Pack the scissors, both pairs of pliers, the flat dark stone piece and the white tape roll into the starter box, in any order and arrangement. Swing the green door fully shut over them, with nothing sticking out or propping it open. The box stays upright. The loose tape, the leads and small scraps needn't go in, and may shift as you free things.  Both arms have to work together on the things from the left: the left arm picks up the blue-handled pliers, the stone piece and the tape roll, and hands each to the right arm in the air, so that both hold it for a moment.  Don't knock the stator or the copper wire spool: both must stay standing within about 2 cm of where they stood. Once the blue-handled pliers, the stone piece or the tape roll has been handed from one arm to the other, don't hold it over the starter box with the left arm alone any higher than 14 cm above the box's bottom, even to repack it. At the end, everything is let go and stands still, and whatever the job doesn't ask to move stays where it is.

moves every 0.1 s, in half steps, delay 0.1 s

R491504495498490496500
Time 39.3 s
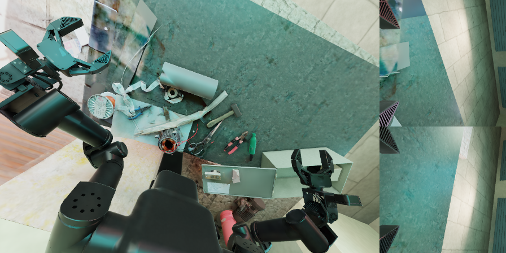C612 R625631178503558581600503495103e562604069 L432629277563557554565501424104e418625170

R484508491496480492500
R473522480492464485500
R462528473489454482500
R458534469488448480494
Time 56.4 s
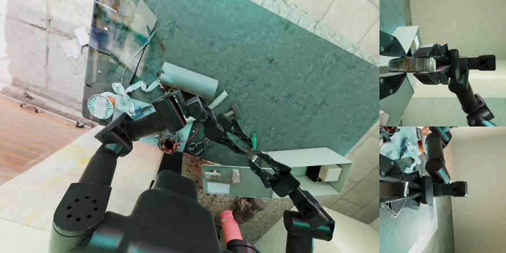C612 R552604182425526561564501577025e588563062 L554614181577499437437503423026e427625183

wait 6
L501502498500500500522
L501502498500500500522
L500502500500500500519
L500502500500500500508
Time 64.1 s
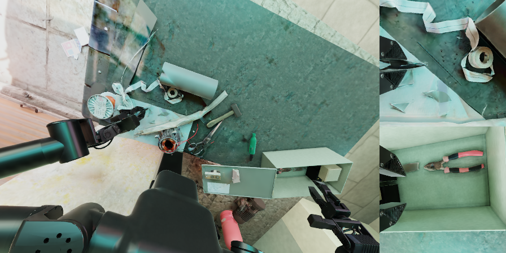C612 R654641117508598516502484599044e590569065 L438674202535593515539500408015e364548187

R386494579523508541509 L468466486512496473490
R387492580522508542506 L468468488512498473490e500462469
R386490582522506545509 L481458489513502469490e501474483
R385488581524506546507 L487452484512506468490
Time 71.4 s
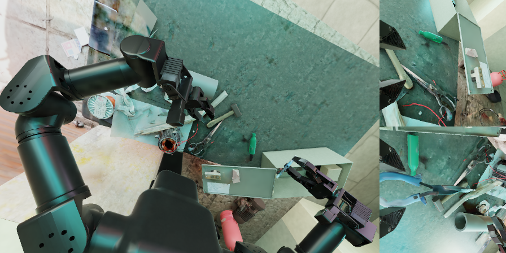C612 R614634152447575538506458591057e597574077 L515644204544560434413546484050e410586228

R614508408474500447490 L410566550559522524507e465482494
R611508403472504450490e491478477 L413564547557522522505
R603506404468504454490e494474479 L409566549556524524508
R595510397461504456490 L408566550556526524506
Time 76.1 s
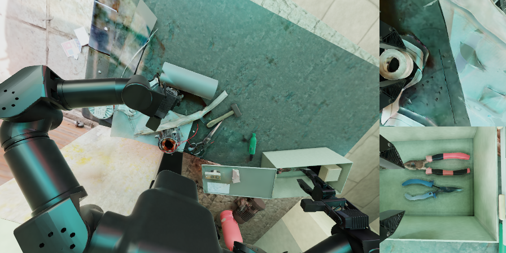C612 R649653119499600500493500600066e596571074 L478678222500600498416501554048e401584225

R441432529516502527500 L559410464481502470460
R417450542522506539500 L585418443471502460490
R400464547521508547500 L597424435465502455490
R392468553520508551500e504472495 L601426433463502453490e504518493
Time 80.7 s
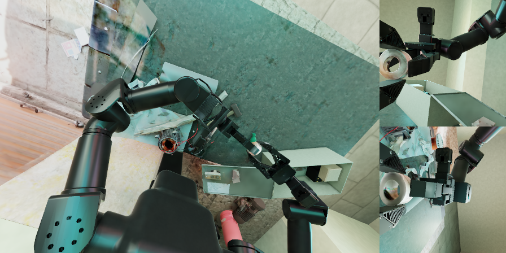C612 R560620181426529561564502577050e593564068 L562619178577497436496599491048e437609215

L500500500500500500523
L500500500500500500520
L498500499500502500510
hold
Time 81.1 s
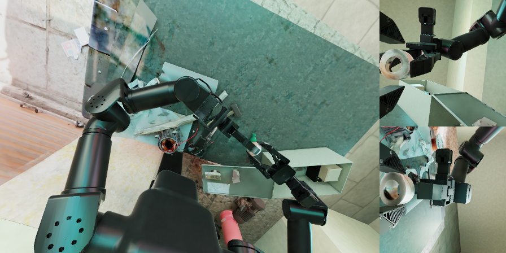C612 R560620181426529560564502577050e593564068 L562619178577497436496599491068e437609215

hold
L498498496
L498500496
R516494485 L480500512499500502500
R533486467500500497490 L461502530
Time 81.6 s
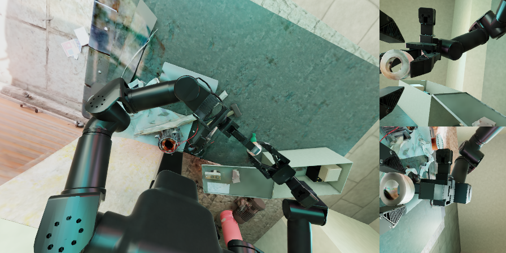C612 R560620179426529560563502578050e591564065 L561618179576497436496599490070e434608216

R564492452494506479490 L439506556486488517500
R588502443490508463490 L429506568473480529500
R601508439485508450490 L420516566465476538495
R607514439481508442490 L424516562461474543495
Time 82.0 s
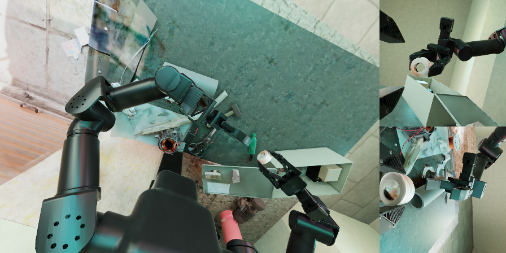C612 R574621170434546560565494576050e584562058 L551617189582499443484596475069e422606216

R610516438477504441490 L422514558458474546493
R614518437473502443490 L421512556458474546495e384454476
R618516438473498445490e492490494 L421510556461476546494e394444476
R618516438472494450490e503494503 L421508556460476544500
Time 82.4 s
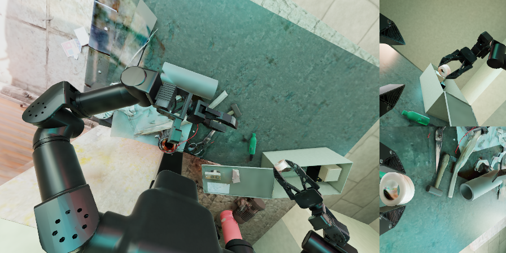C612 R597625156462578549561481577050e579558053 L537619202590511458465575443063e400598213

R622516443472490453490 L421508556460476544494
R622516443471488457490 L421508556461476546500
R620520442470484461490 L421506556463478547494
R622520443471480463490 L421504559463478547500
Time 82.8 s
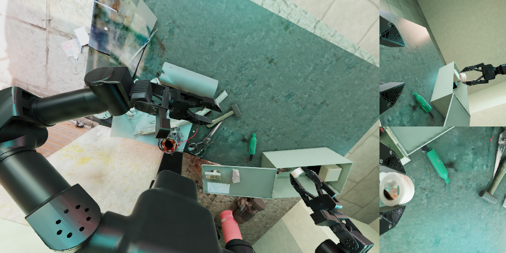C612 R622629144488595529548480585050e582555056 L522620213590529468459539418057e384583212

R620520445473474467490 L428500557467480542495
R622520443473472470490 L435498552471482538500
R625520446475468471490 L455496541481488526500
R625520449478464473490 L470494529490492518500
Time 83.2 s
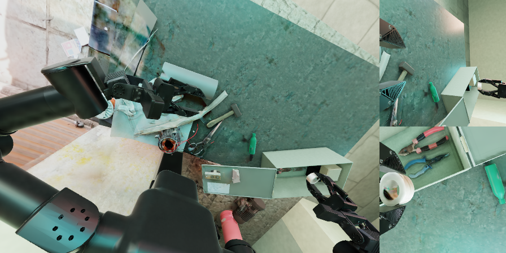C612 R650634130512599508522490597050e591553064 L508621224583547470465504406052e377567211

R618524451481464476490 L486496514495496509500
R610528454486464480490 L496494507
R577552468489472488490
R549576479492484494490
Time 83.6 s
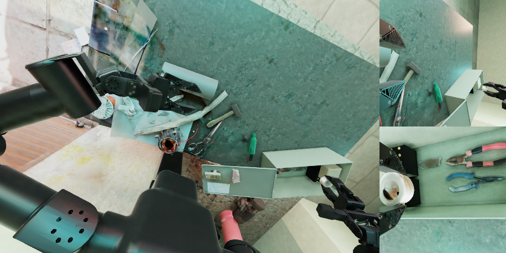C612 R670640122524597503498498600050e598552072 L506620226582550471467500406052e377565212

R519610490496492499490
R504630493
R494638492
R492636488494498500490
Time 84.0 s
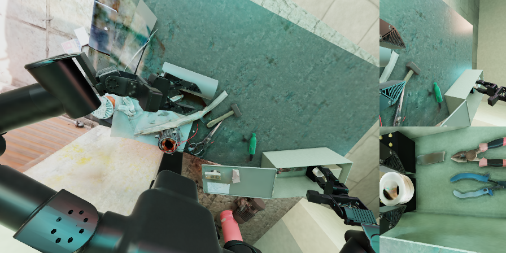C612 R675664122526596504493498600050e604555083 L506620226582550471466500406052e377565212

R492610488
R492586485493500502490
R498554490
R498536493
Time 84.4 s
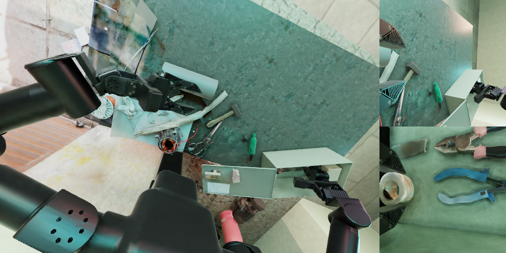C612 R674681121526596502493499600050e608558092 L506620226582550471466500406052e377565212

R500516494
R500506497
R500502500
hold
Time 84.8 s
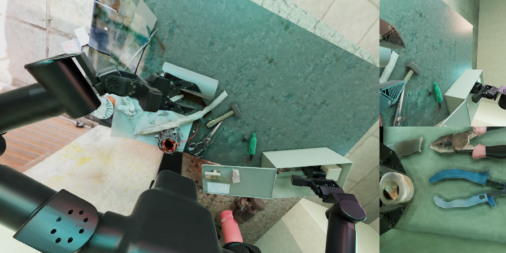C612 R675684120526597501493501600050e609559095 L506620226582550471466500406052e377565212

hold
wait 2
R499500502500498500514
R499500502500498500513
R500500500500500500512
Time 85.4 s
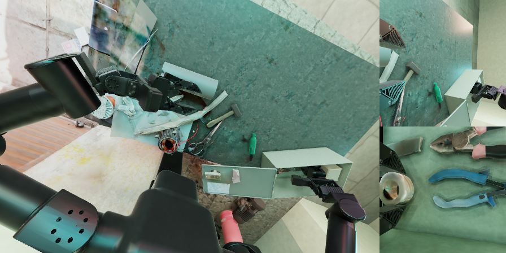C612 R674684120526597501493501600053e609559095 L506620226582550471466500406052e377565212

R500500500500500500505
hold
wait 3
R500474500
R500450500
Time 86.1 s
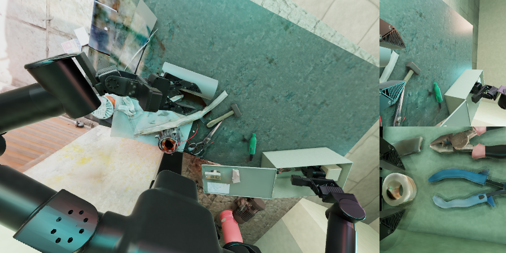C612 R674683120526597500492502600061e608558092 L506620226582550471466500406052e377565212

R503410505
R504386511
R508366515507502498500
R507360516507500498500
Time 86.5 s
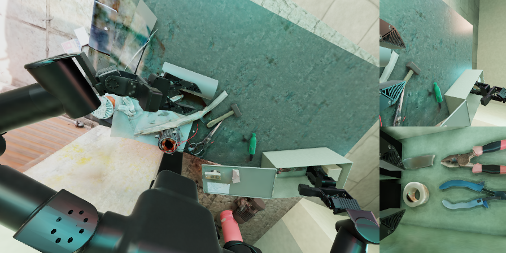C612 R673663119525597499492503600061e604555082 L506620226582550471466500406052e377565212

R491382523
R473406532503498500500
R432442547497490503500
R407464557496486505500
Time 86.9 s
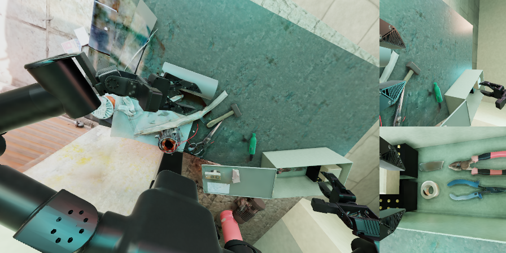C612 R667644123525597499490504599061e599553074 L506620226582550471466500406052e377565212

R382484565495484506500
R379490563494484508500
R370498560494482508500
R370504555494482508500
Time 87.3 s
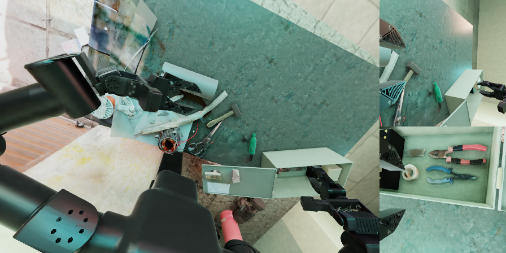C612 R646641134521598497481507598061e597553070 L506620226582550471466500406052e377565212

R365512551495480509500
R366516549495478509500
R365520545494478510496
R363524544497478510500e518512525
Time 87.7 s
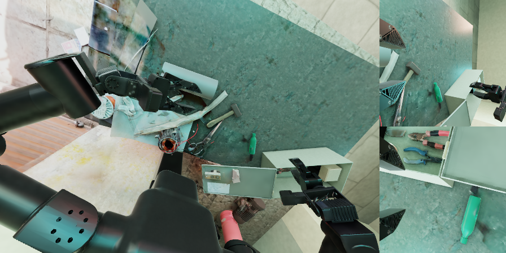C612 R617644146516599496466510594061e598554072 L506620226582550471466500406052e377565212

R364530540497478510495e523512532
R366532541498478509500
R368536538498476509500
R366542531498476509500
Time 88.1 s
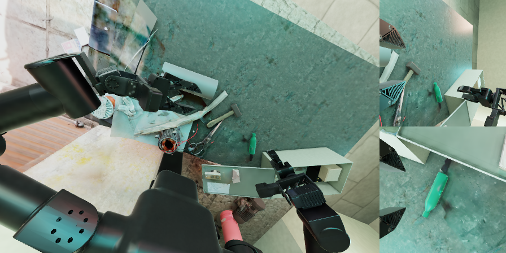C612 R591650155511599497452508587057e604555082 L506620226582550471466500406052e377565212

R366546525498476509500
R363548523498474509500
R365554520498474509500
R365556517498474509500
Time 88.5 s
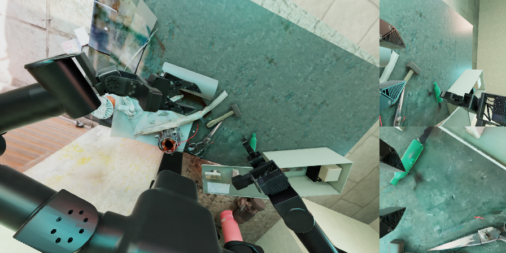C612 R569658161507600498440506580057e610557099 L506620226582550471466500406052e377565212

R366560512498472509500
R366562512499472507500
R383560508498476506500
R395556506498478506500e458558614
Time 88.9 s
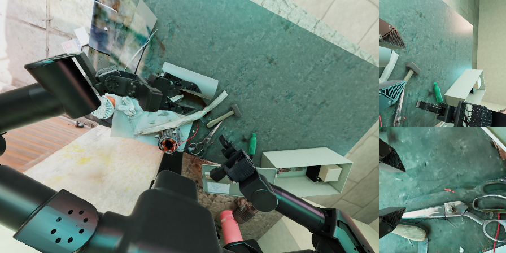C612 R541671165503600499425502567057e609568129 L506620226582550471466500406052e377565212

R427542506500486503500e464542580
R451528503500490503500
R479514498
R493506499
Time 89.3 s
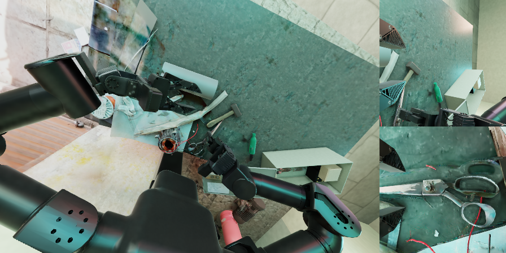C612 R531677166500600500421500561056e604575142 L506620226582550471466500406052e377565212

hold
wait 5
R491502482
R480506465
R470512443
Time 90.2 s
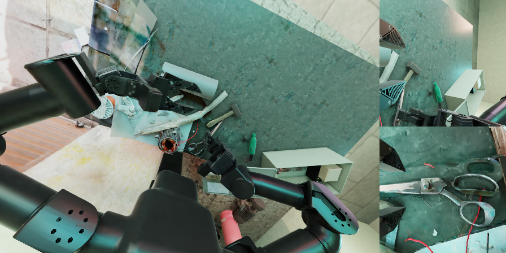C612 R529677165501600501421500561056e603576142 L506620226582550471466500406052e377565212

R466516438
R478526455
R487534476
R500534497
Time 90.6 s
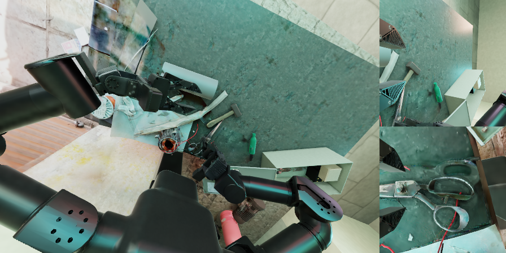C612 R524682156500600500421500561056e600582142 L506620226582550471466500406052e377565212

R500530497
R500518497
R501506496
hold
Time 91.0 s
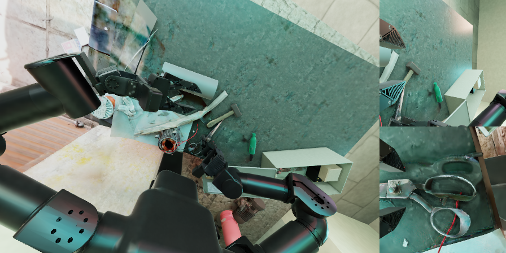C612 R524686156500600500421500561056e599584142 L506620226582550471466500406052e377565212

hold
hold
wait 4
R499500502500500500461
R499500502500500500461
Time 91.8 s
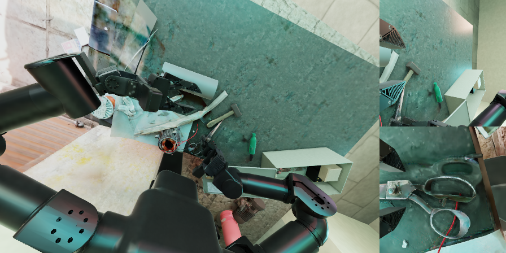C612 R525686156500600500421501561052e599584142 L506620226582550471466500406052e377565212

R499500502500500500469
R503502497500500497486
R503502497500500497486
R501502498500500500486
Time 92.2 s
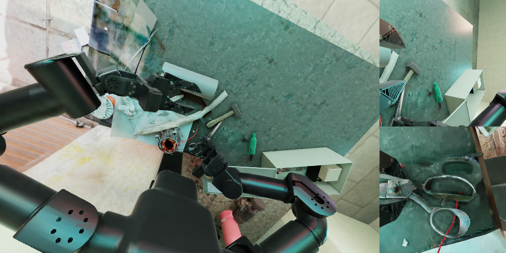C612 R524686156501600500420500561032e599584142 L506620226582550471466500406052e377565212

R502478501
R503454503500502500490
R509450529
R520460554
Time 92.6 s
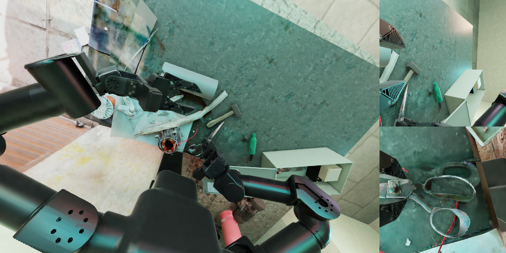C612 R526680156501600498421502561032e602580141 L506620226582550471466500406052e377565212

R542464565503504503490
R557462556503506503490
R582444527503512505490
R597426501502514510490
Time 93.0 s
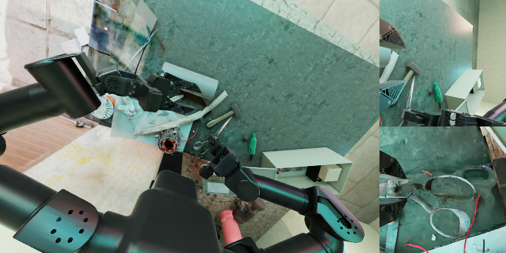C612 R536673164497600498423499564032e607569131 L506620226582550471466500406052e377565212

R608418481501520508490
R612418479500522506490
R614422474500524506490
R619426475502526504490
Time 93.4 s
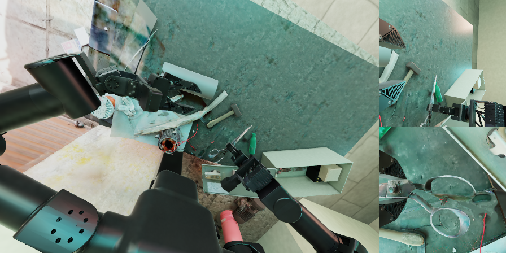C612 R554659158491599495430497572032e611558104 L506620226582550471466500406052e377565212

R624434471500530503490
R623440466500532500490
R626446457498534499490
R625450451498536499490
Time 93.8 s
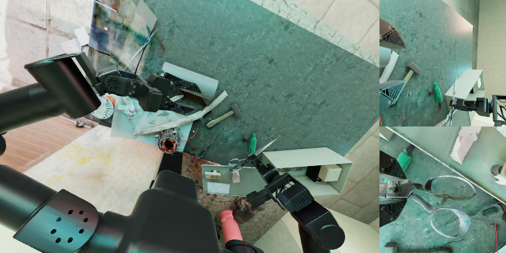C612 R580645147487599495448498585032e599557074 L506620226582550471466500406052e377565212

R626458447498538496490e446518436
R626464441500540494490e453516450
R621472440500542494490
R623476432498542493490
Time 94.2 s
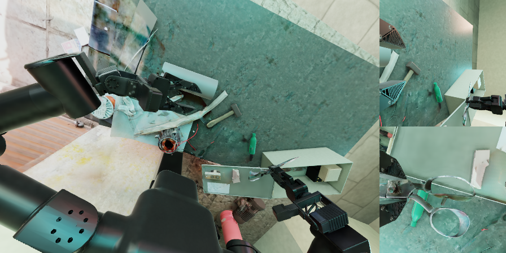C612 R604638135488599496473500596032e590559063 L506620226582550471466500406052e377565212

R619484425499544492490
R618488422498546490490
R615496419498548490490
R615500419501548490490
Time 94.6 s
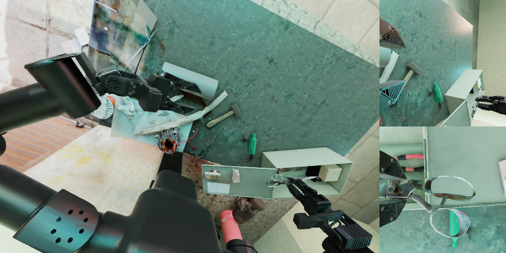C612 R624637122492600497500503600032e586559059 L506620226582550471466500406052e377565212

R604504423502544488490
R592506431502540488490
R564504452502530491490e498494499
R545502465500522494490e502492501
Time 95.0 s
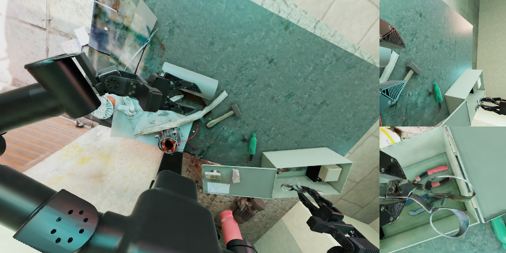C612 R645638106499600500531500595032e584560057 L506620226582550471466500406052e377565212

R523500483500510497490
R510500495
R503498503
hold
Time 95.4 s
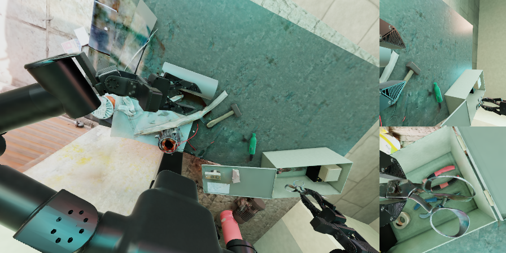C612 R647639104500600500535500594032e584559058 L506620226582550471466500406052e377565212

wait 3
R503524500
R503548500
R498588499
R498612499
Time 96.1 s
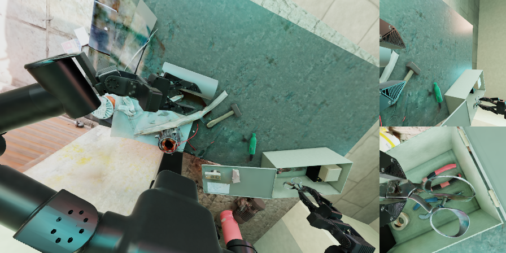C612 R648645104501600501535499594032e585560059 L506620226582550471466500406052e377565212

R495628496
R495632496
R495608496
R494584495
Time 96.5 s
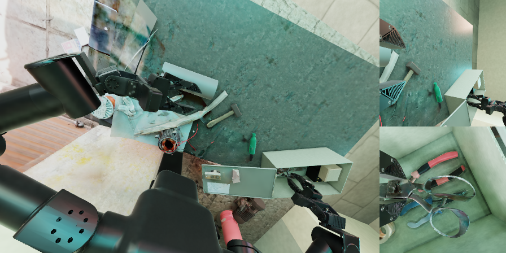C612 R648672104500600501535499593032e591563065 L506620226582550471466500406052e377565212

R497554497
R498534496
R501516498497500500514
R501504498497500500513
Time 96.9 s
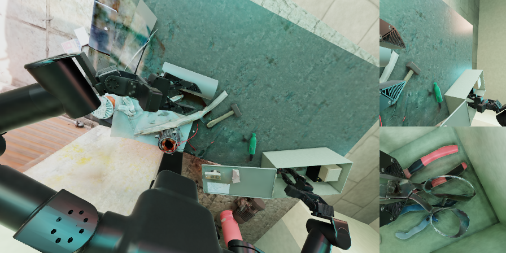C612 R648680104500600500535500594033e594564069 L506620226582550471466500406052e377565212

R500500503500500500511
hold
hold
hold
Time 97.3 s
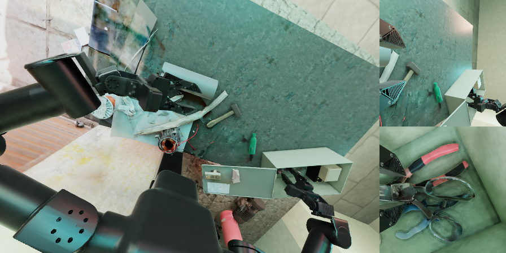C612 R648680104500600500535500594044e595564069 L506620226582550471466500406052e377565212

hold
R498476499
R498450499
R500414500
R502388501
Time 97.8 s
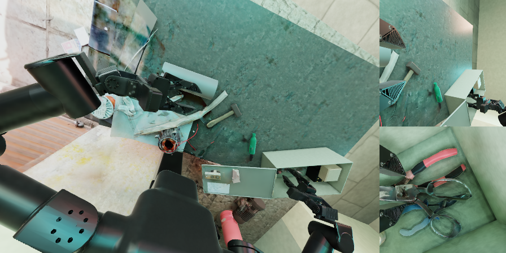C612 R647673104500600499535501594044e592563066 L506620226582550471466500406052e377565212

R503374505503500500500
R502372507504502501500
R488400527513506516500
R475430545519510530500
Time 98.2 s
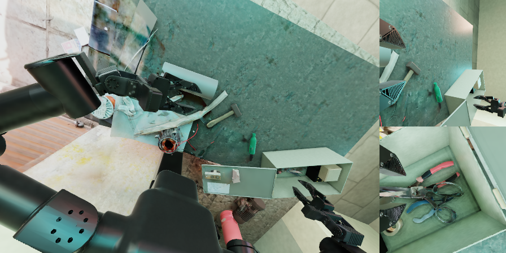C612 R646649106496600502537500593044e587561061 L506620226582550471466500406052e377565212

R463460556523512543500
R454478566527512552500
R447488565522508555500
R442490566520502554500
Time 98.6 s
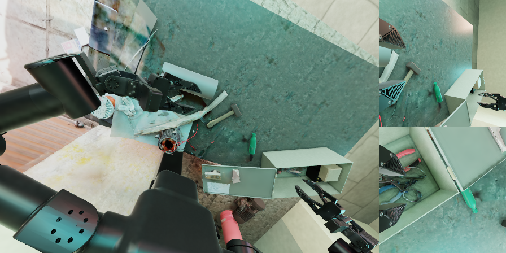C612 R635639121460588525546495589044e596559070 L506620226582550471466500406052e377565212

R437496562514494549505
R433500554509486545505
R420504551500476540506
R410516539488466532500
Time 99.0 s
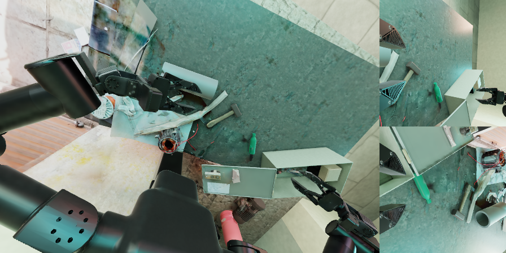C612 R622636136432567531540499592049e606558086 L506620226582550471466500406052e377565212

R399522527472454524500
R395524519461448515500
R412516517459452505500
R426514510457454498500e515460591
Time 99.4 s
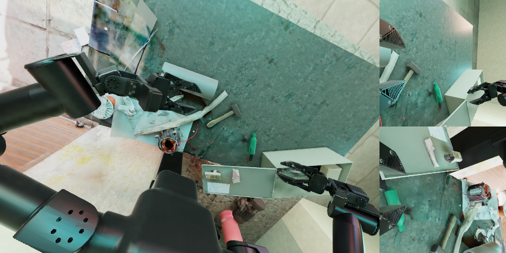C612 R602641140421561490508526596050e611554105 L506620226582550471466500406052e377565212

R438516499453458494505e509458607
R445516490447458489505
R449520483445462488505
R450520481445466488500
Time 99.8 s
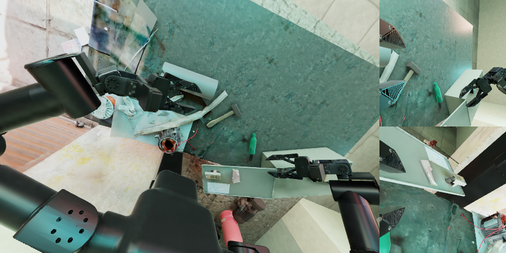C612 R591645140434555449487558580055e611548126 L506620226582550471466500406052e377565212

R452522473442468485500
R454520471440470484500
R461518472446474486500
R465518476451478487500
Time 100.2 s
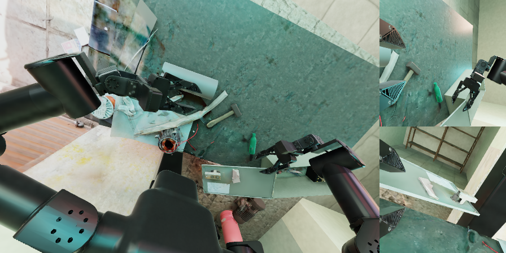C612 R584648136450538422483584552056e606550146 L506620226582550471466500406052e377565212

R476516482464484490500e455542572
R482512487477488493500e463532553
R496506489488494495500
R500502494
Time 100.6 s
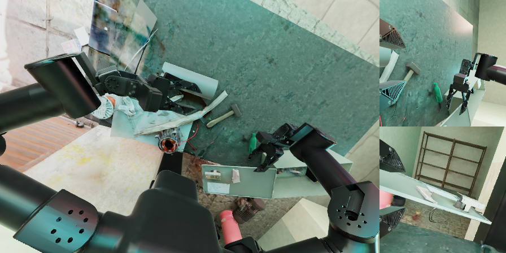C612 R579651133460523411484594531056e598557159 L506620226582550471466500406052e377565212

hold
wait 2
R491506479
R482512456
R474512438
